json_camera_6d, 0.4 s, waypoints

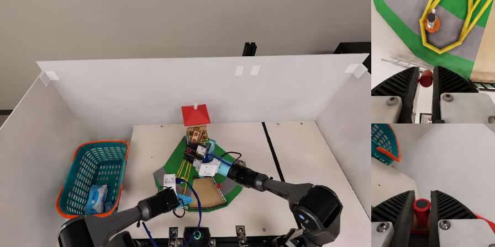R 9 110 805, -83 -35 44, 24 -93 -29, 18. L -56 335 820, 0 40 92, 100 -5 2, 15. Camera 905, -1 -63 -78
{"right": {"position": [0.009, 0.110, 0.805], "rotation": [-0.509, 0.136, -0.850, 0.237, -0.927, -0.291], "gripper": 0.018}, "left": {"position": [-0.056, 0.335, 0.820], "rotation": [-0.052, -0.915, 0.400, 0.999, -0.048, 0.020], "gripper": 0.015}}

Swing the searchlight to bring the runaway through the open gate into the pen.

{"right": {"position": [0.037, 0.120, 0.801], "rotation": [-0.429, 0.165, -0.888, 0.176, -0.949, -0.261], "gripper": 0.016}, "left": {"position": [-0.054, 0.334, 0.820], "rotation": [-0.052, -0.917, 0.395, 0.999, -0.052, 0.012], "gripper": 0.012}}
